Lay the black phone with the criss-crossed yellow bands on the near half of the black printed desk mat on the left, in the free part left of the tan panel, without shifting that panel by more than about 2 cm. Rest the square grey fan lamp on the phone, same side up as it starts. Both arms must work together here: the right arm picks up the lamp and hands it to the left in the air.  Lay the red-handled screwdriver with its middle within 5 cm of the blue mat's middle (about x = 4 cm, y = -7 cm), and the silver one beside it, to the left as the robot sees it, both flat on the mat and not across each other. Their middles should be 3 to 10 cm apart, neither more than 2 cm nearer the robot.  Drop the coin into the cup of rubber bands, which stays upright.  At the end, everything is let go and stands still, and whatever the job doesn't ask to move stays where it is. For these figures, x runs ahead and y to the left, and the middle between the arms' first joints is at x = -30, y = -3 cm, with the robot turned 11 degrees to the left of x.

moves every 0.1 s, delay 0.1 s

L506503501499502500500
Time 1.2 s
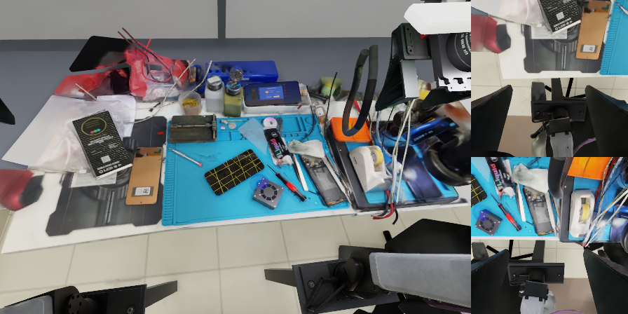C562 R576566316495591542599500511088 L414562296496589545599498513087

L512506502498504501500
L530514506496509502500
L543519509495512503500
L554523511495515504500
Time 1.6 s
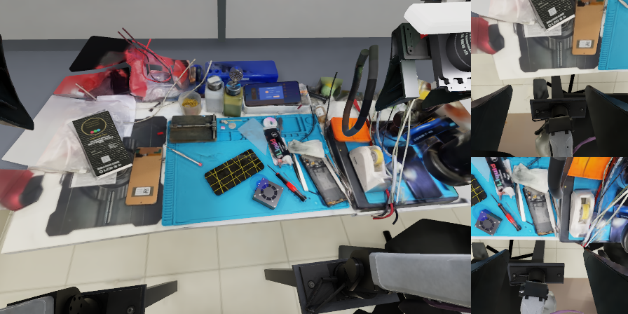C562 R576566316495591542599500511088 L421566297500591541600498504087

L558525511494515505500
L560528512494516506500
L560531514493515506500
L560531514492515506500
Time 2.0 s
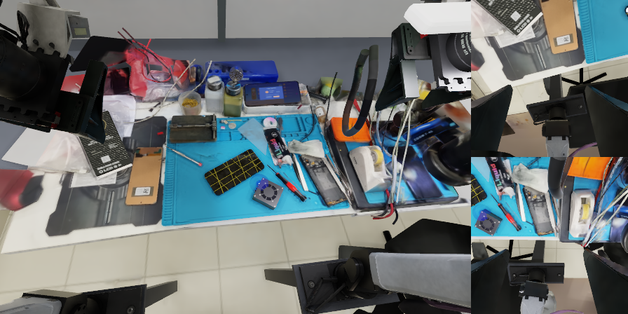C562 R576566316495591542599500511088 L443575301505594534598502481087

L560531514493515506500
L561530516494516505500
L562527518495517505500
L562526519496518504500
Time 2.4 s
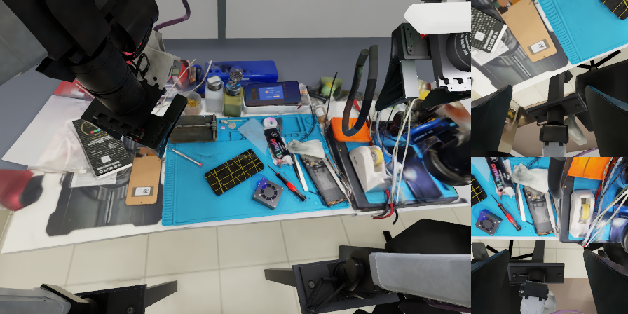C562 R576566316495591542599500511088 L464588304504598519591504459087

L562529519497518503500
L561532518496519503500
L561535518496521502500
L561537516495522502500
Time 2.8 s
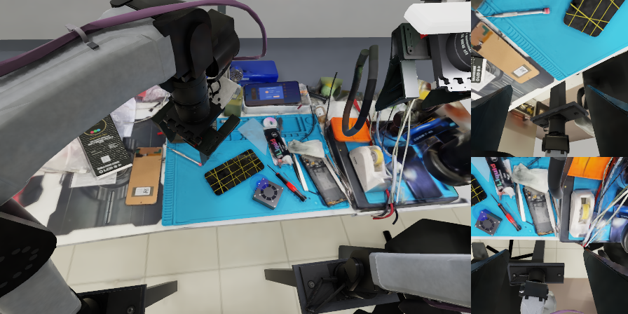C562 R576566316495591542599500511088 L484601309501600510581505442087

L560538513494523502500
L555537511494521501500
L550537510494520500500
L536532507496515499500
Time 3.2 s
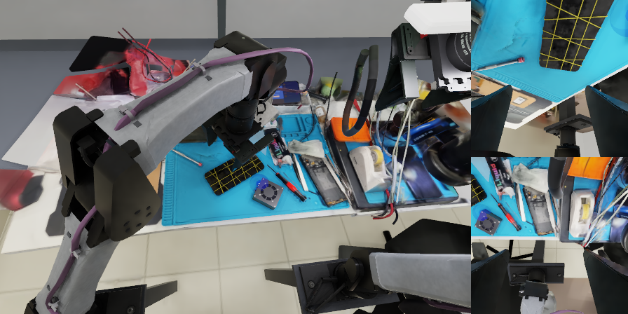C562 R576566316495591542599500511088 L502616314497600501566503425087

L526529506499510497500
L515517503500506497500
L511509502501504496500
L508506499500503497500
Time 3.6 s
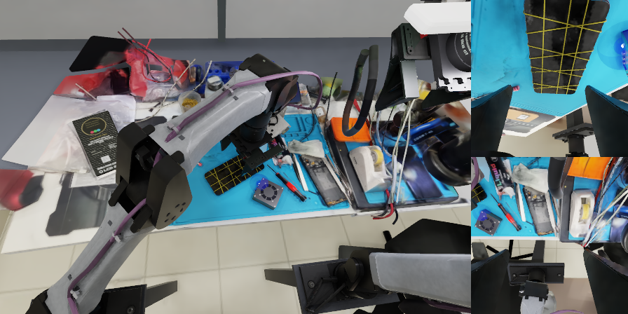C562 R576566316495591542599500511088 L508625315496600499559501419087

L505503497
L507497498500502497500
L507496499501502497500
L507496499501502497500
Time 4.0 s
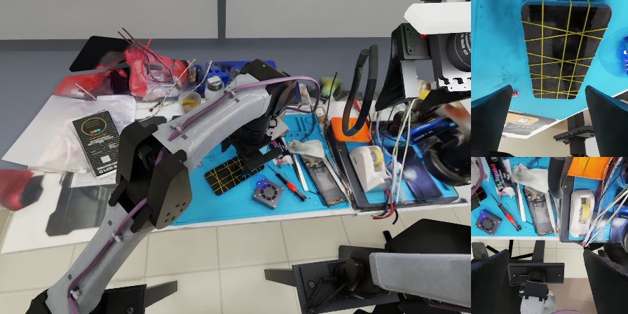C562 R576566316495591542599500511088 L508627315496600498559501419087

L507496499501502497500
L506495498
L504495499
L502494499
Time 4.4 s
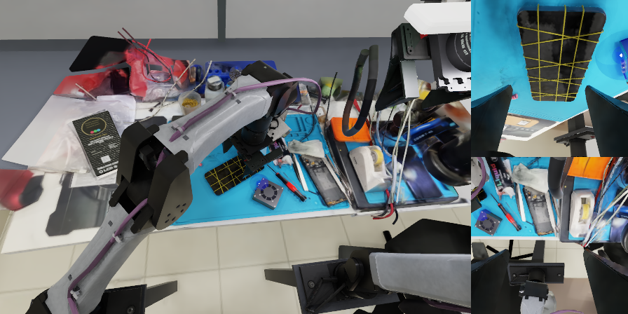C562 R576566316495591542599500511087 L509628315497600498557500418087

L501493501
L501493501
L501494501
L501496501
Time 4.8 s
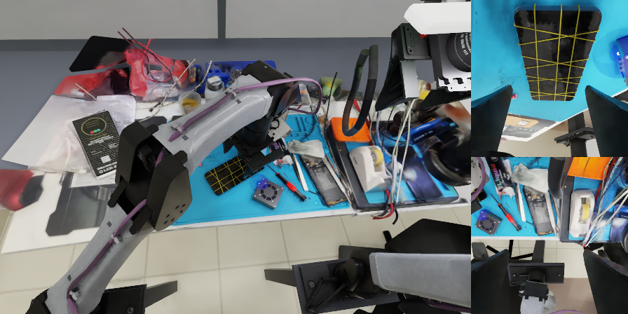C562 R576566316495591542599500511087 L509627315498600498557500418087

hold
hold
hold
L501503499
L502506498
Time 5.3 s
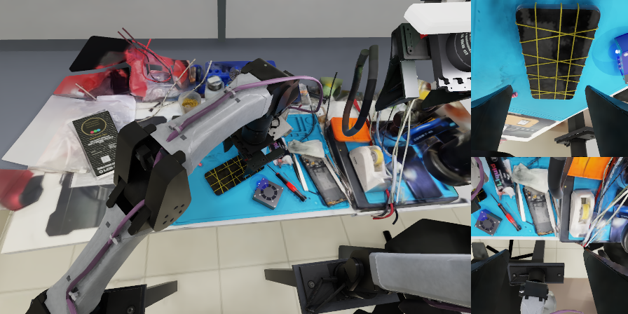C562 R576566316495591542599500511087 L509626315498600499557500418087

L501512495499501501500
L501516493
L500518494
L498518495
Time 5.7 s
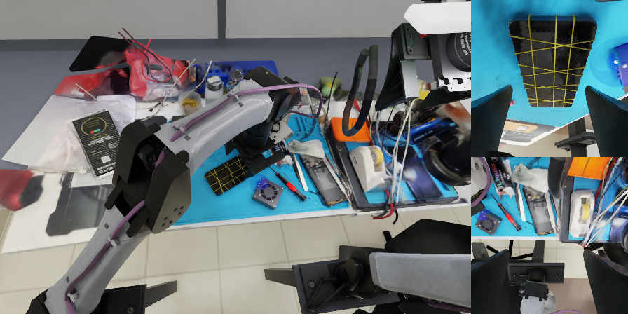C562 R576566316495591542599500511087 L511630314499600499556500417087

L497513497
L497508497
L498503498
L498501498
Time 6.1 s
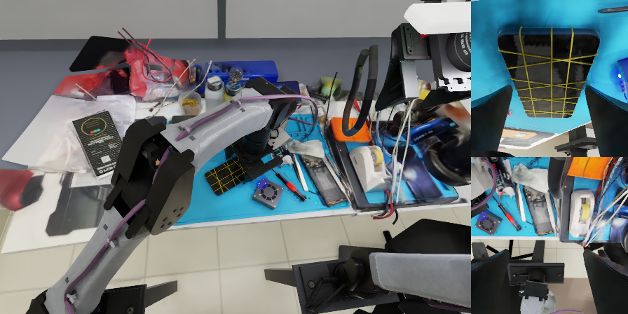C562 R576566316495591542599500511087 L510635313498600498556500417087

hold
hold
hold
hold
hold
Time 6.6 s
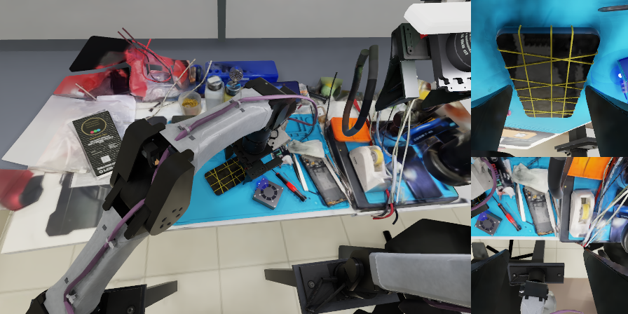C562 R576566316495591542599500511087 L510635313498600498556500417087

hold
hold
hold
L500500501500500500460
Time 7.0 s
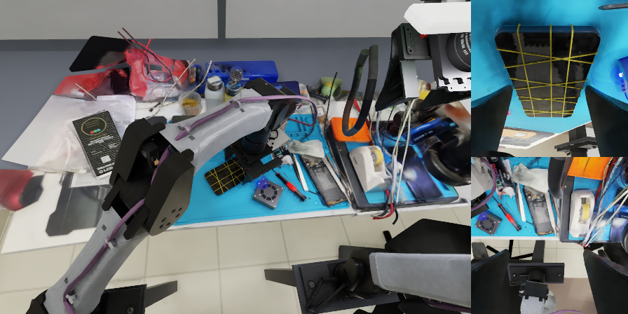C562 R576566316495591542599500511087 L510635313498600498556500417087

L500500500500500500460
L500500501500500500460
L500500501500500500460
L501496502501500499460
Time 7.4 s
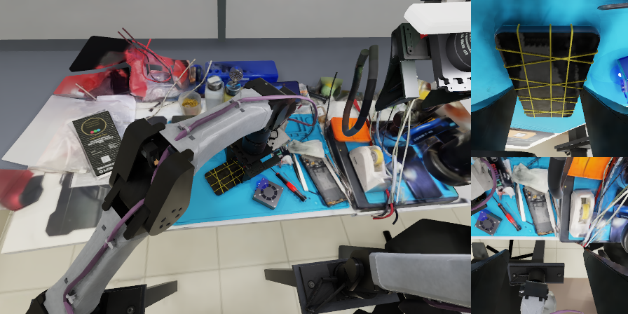C562 R576566316495591542599500511087 L510635313498600498556499417074

L502493503
L504483504503500498490
L505472506504500497490
R499501500 L505461506504500497490
R498502499 L505455507504500497490
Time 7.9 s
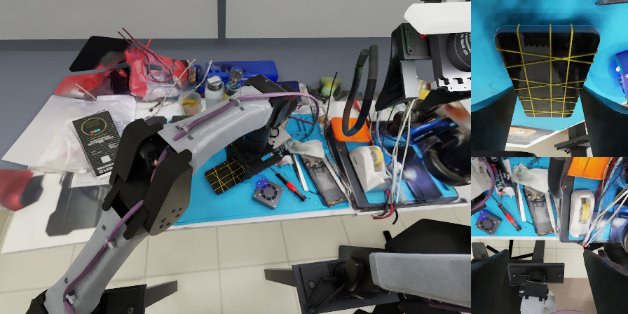C562 R576566316495591542599500511087 L510631313498600498556500417074

R490507497497503501500 L496461504503502497490
R483510495496505501500 L486475500502503498490
R471517491494508501500 L462490489499507501490
R465523488492512501500 L448491484500510501490
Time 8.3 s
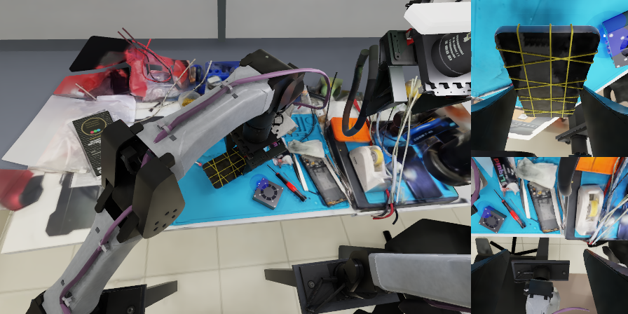C562 R572570315494593537599502510087 L509620312500600500554500416074

R460526486491515502500 L434490483500512501490
R458526486491518502500 L429493484501513500490
R459528487490520502500 L428498483500515501490
R460532489489521502500 L428502481499516502490
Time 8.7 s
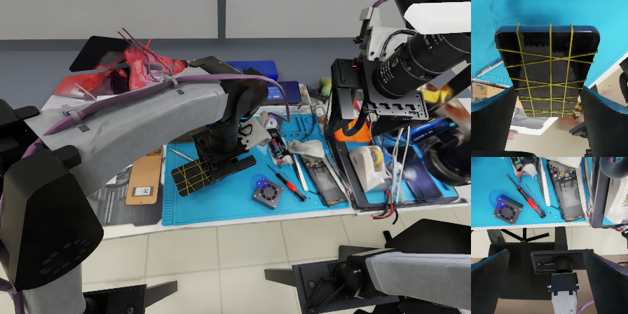C562 R558580309496597523600504501087 L489618305501600501546500411074

R464540491487522502500 L430502482499517502490
R466546492486522502500 L430503482499517501490
R468548492485522502500 L430503482499518501490
R468549491484522503500 L431503482500518501490
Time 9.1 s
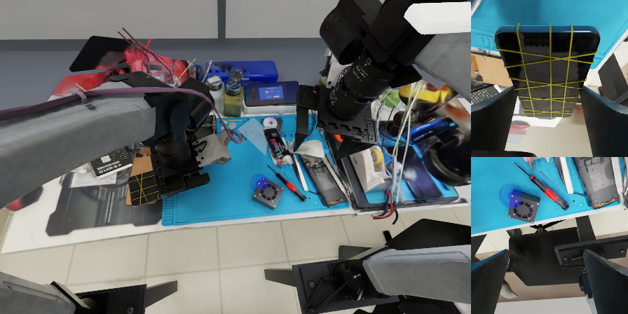C562 R547594305499600509598502482087 L465619296500600499534499406074

R468549491484521504500 L432504482499519501490
R469548490484520505500 L433505482499519501490
R474543491486517504500 L438508485499518501490
R478539492489514504500 L445512487499518501490
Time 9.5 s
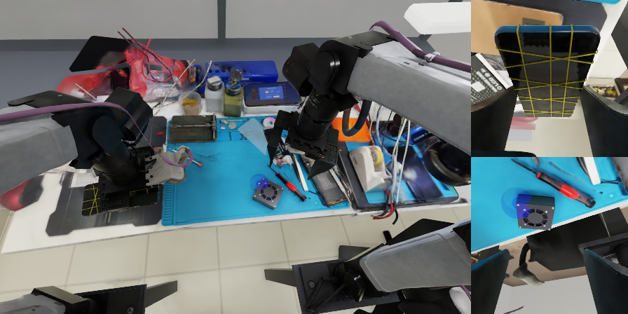C562 R538611302498600492593499463087 L442619289500600499523499403074

R485530495493509503500 L459517492499515501490
R490522496496506502500 L469520495498512501490
R493514497498503502500 L481517498498509501490
R495510498 L487513499498506501490
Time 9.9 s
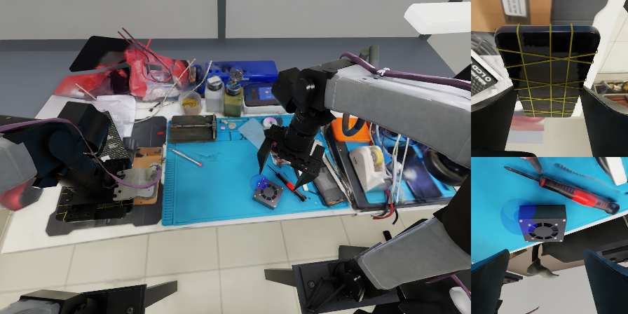C562 R535621301495599485589498454087 L429624286500600500512500401074

R496506499 L492508499498504501490
R497503499 L494506499498502501490
R497502499 L495504499
R497502500 L495504499
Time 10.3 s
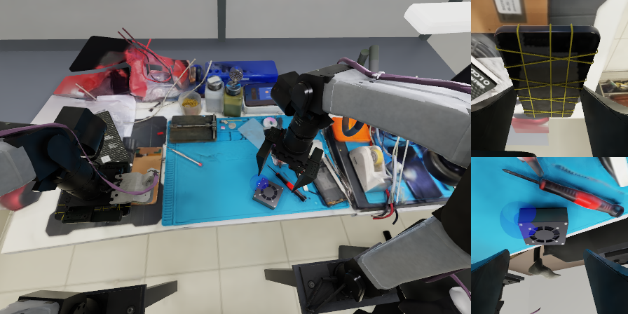C562 R534623300494599485588498453087 L428626286500600500508500400074

R497502500 L495504499
R497502500 L495504498
R498501499 L496504498
R498501499 L497503499
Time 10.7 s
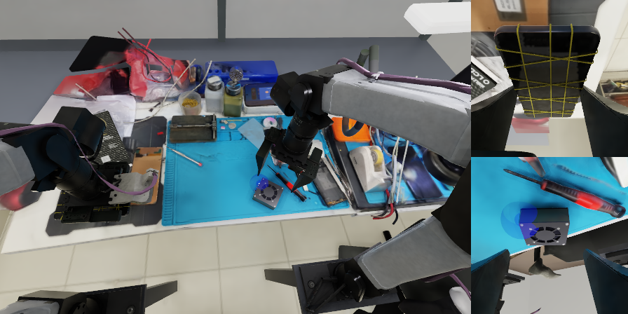C562 R534623300493599484588499453087 L428626286500600500508500400074

L498503499
L499502500
hold
hold
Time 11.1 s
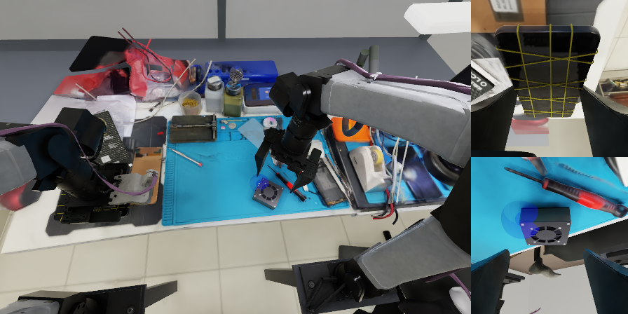C562 R533623300493599484589499453087 L427627286500600499508499400074

hold
hold
R500503501500499500492 L497501501
R500506501500499500492 L494502501
R500513501499499499495 L487506501
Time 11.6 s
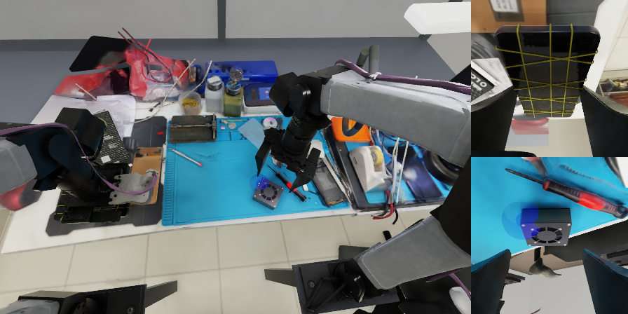C562 R533624300493599485588499453082 L427627286500600499508499400074

R501518500499498499500 L482509501
R501520499 L480512500
R502518498 L482513499
R502517499 L488514499498503500490
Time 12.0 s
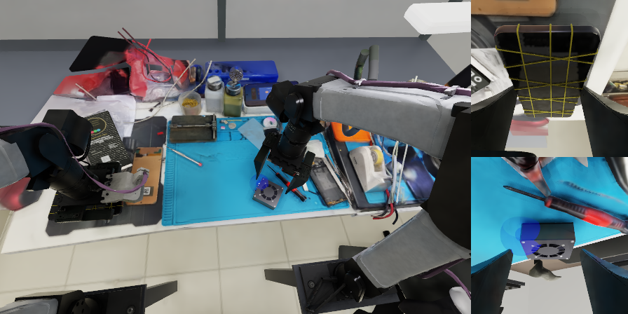C562 R533630301493598484589498454080 L421630287500600500510500401074

R502516499 L493514498498503500490
R502513499 L498511498
R502509499 L499507497
R501504500 L500504498
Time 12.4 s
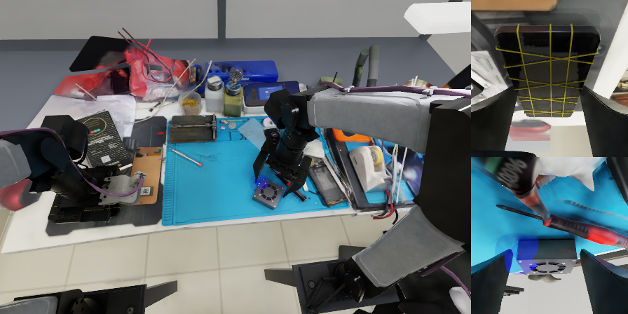C562 R533635300494598484589498454080 L419634287500600498508498400074

R501502500 L500502498
L500502498
L500501498
L500501498
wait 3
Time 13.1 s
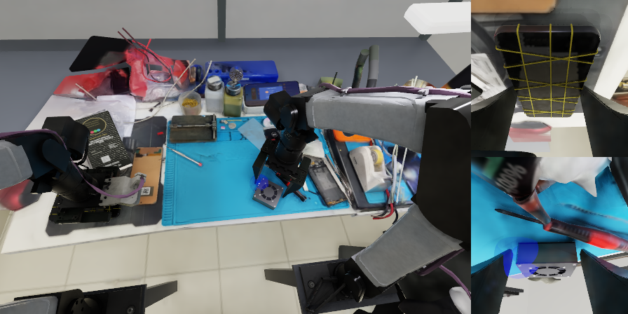C562 R533636300494598483589498454080 L419634287500600498508498400074

hold
R501500500500500500460 L500501499500500500514
R501499500500500500460 L500500499500500500514
R500499500500500500460 L500500500500500500512
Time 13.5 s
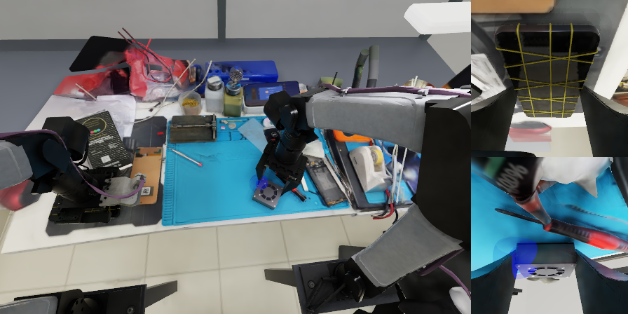C562 R533636300494598483589498455063 L418635287500600498507498400080

R500499500500500500460 L500499502
R500498501501500500460 L500493505502500500500
R499498502 L500487507503500500500
R498492504502500501490 L503475509505499499500
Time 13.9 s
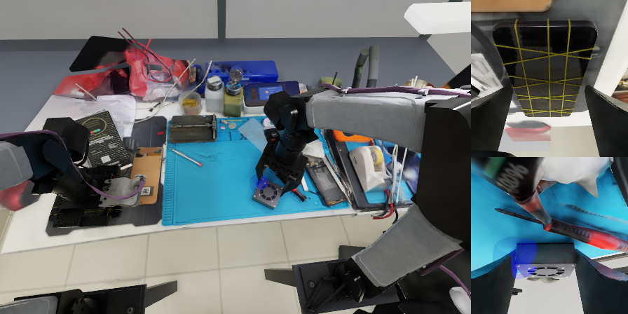C562 R533636300494598483589498455063 L418635286499600498507498400086

R497487506503500501490 L505464513507498498500
R495479509504501502490 L519456515511492491500
R492470511505501502490 L534456512513487485500
R482466513506503503490 L556458508515480475500
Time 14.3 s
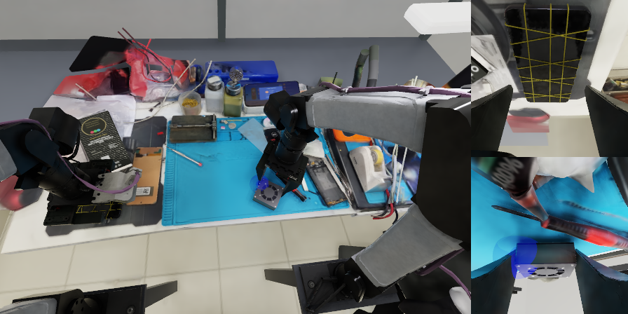C562 R533635300494598482589497455063 L419626286502600501511500401086

R472464513506505503490 L572460506517476468500
R458468511505508503490 L581460503516472463500
R448473510504512502490 L585461498514471460500
R441480508503515501490 L586465492511470458500
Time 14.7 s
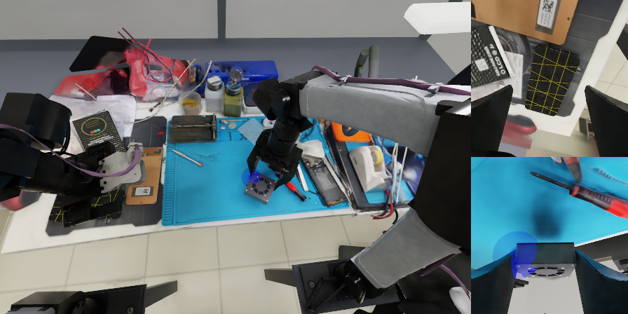C562 R525627302494599485589499454063 L437614289524594525534516407086

R439486506500517501490 L585468485508470457500
R438488505499519501490 L578473485504472459500
R437487506499520501490 L569480486500474462500
R443487506499518501490 L550496492495478472500
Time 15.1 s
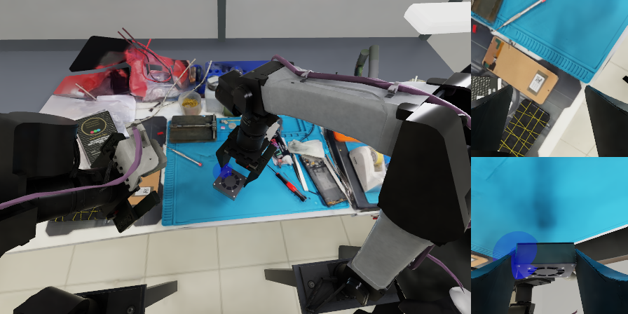C562 R506624303493599487584499445063 L463603289549570551559516421086

R449487505499517501490 L534508497493482481500
R463489505499514501490 L518512501494486490500
R474490505499511502490 L510512502495491495500
R485492504499508502490 L505506501497495498500
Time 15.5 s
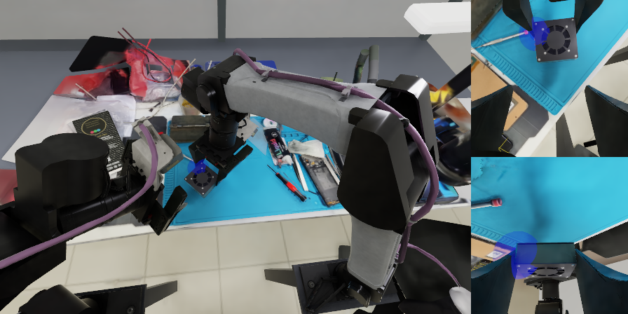C562 R491623303493599487577497436063 L474605288554562557572501431086

R491492504500506502490 L504502500498497498500
R493492503500504501490 L504499499
R494492502500503501490 L505499498
R494493503500503502490 L505499498
